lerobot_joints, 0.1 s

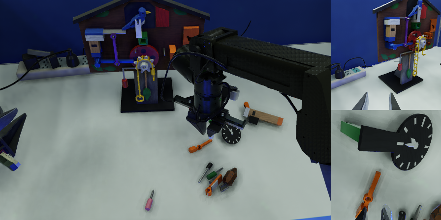R joints 27 130 113 -74 4 67, 393 -117 53, -2 -9 -100, -63 -77 8, 14. L joints 18 91 21 83 55 -7, 363 272 187, 79 -60 9, -60 -80 -1, 20. Camera -43 22 618, 68 -6 -73, -9 -100 0
{"right_j1.pos": 27.0, "right_j2.pos": 130.3, "right_j3.pos": 112.8, "right_j4.pos": -73.6, "right_j5.pos": 4.4, "right_j6.pos": 66.6, "right_grip.pos": 15, "left_j1.pos": 18.2, "left_j2.pos": 91.2, "left_j3.pos": 20.8, "left_j4.pos": 82.6, "left_j5.pos": 55.0, "left_j6.pos": -7.2, "left_grip.pos": 23}

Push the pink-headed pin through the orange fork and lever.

{"right_j1.pos": 29.3, "right_j2.pos": 130.1, "right_j3.pos": 114.0, "right_j4.pos": -76.8, "right_j5.pos": 7.3, "right_j6.pos": 51.4, "right_grip.pos": 15, "left_j1.pos": 18.2, "left_j2.pos": 91.2, "left_j3.pos": 20.8, "left_j4.pos": 82.6, "left_j5.pos": 55.0, "left_j6.pos": -7.2, "left_grip.pos": 22}
